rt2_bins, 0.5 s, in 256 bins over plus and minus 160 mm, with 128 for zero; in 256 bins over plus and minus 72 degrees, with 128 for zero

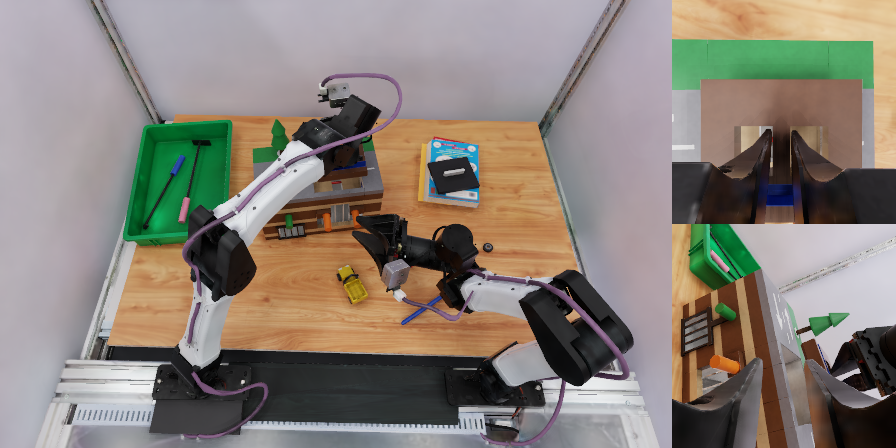R 265 -18 210, 17 98 6, 39 -12 91, 33. L 451 26 226, 76 7 -64, 14 -99 6, 12. Camera -164 19 960, 51 1 -86, 2 -100 0

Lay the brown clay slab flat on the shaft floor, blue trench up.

0 128 128 128 128 128 128 164 128 128 127 128 128 128 255
